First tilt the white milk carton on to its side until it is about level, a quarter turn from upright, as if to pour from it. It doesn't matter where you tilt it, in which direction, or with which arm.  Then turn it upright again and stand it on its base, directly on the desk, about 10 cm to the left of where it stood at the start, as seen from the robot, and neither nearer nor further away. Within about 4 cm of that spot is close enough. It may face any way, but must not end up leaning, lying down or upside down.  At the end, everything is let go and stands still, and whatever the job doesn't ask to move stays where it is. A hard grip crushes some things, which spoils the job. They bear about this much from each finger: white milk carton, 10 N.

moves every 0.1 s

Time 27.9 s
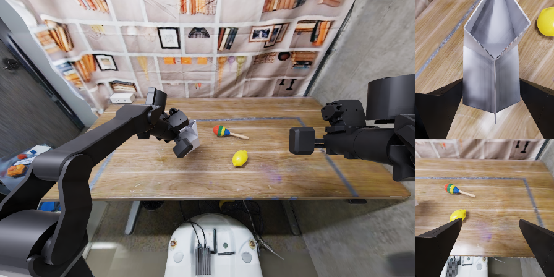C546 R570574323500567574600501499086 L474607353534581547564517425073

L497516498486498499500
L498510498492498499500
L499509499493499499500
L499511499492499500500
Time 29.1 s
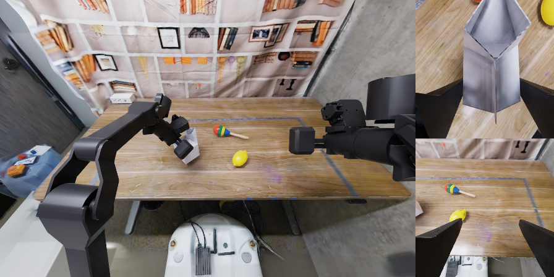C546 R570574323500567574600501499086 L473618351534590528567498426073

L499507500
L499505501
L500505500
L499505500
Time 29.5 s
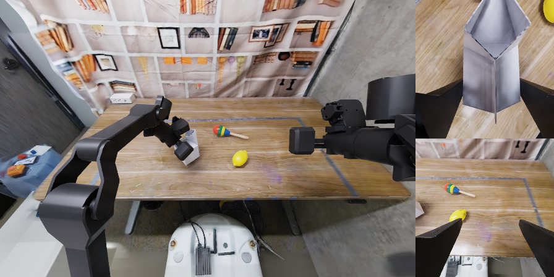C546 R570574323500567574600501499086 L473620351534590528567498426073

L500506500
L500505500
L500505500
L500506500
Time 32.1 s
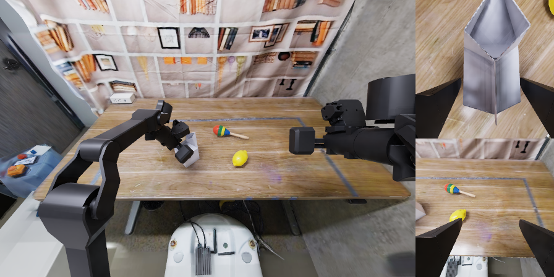C546 R570574323500567574600501499086 L473623351534590528567498426087

hold
hold
hold
hold
L495486495
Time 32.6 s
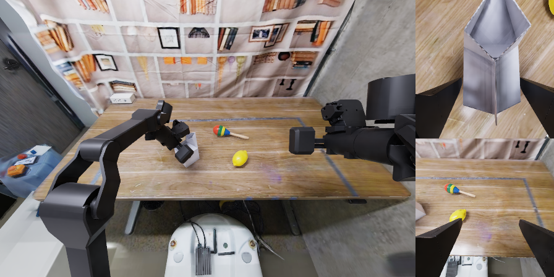C546 R570574323500567574600501499086 L473623350533590528567498426086

L489471491
L484459487
L482454485
L484457485
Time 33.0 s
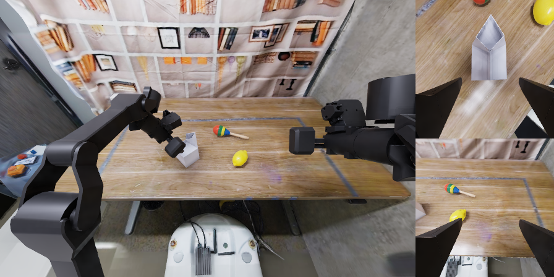C546 R570574323500567574600501499086 L467607346533590528568498427086

L486462487
L492479494
L498493498
hold
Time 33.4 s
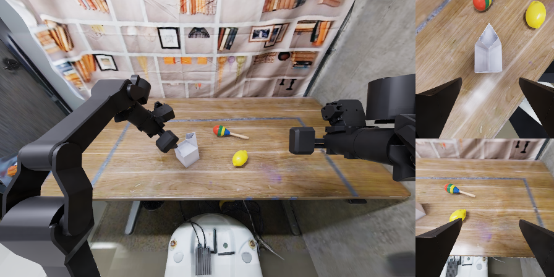C546 R570574323500567574600501499086 L464599344534590528568498427086

hold
hold
hold
hold
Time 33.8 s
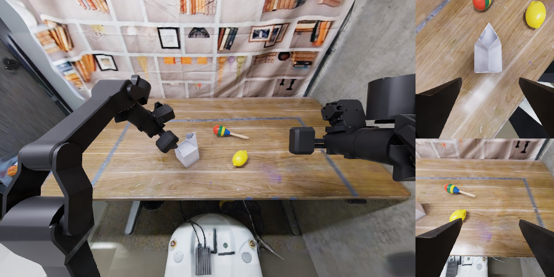C546 R570574323500567574600501499086 L464599343534590528568498426086

hold
hold
hold
hold
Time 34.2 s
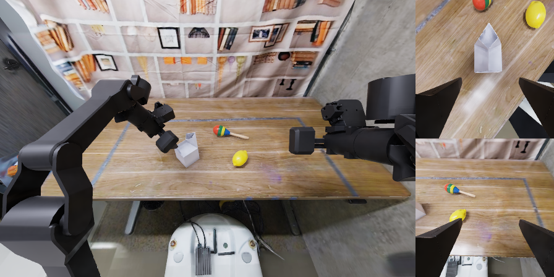C546 R570574323500567574600501499086 L464599343534590528568498426086

hold
hold
hold
hold
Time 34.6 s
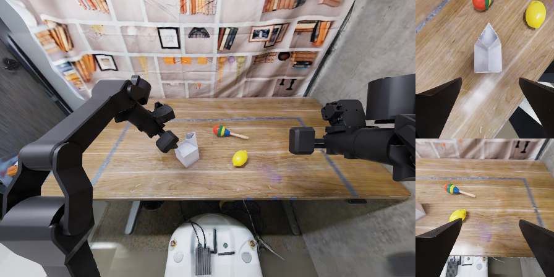C546 R570574323500567574600501499086 L464599343534590528568497426086

done
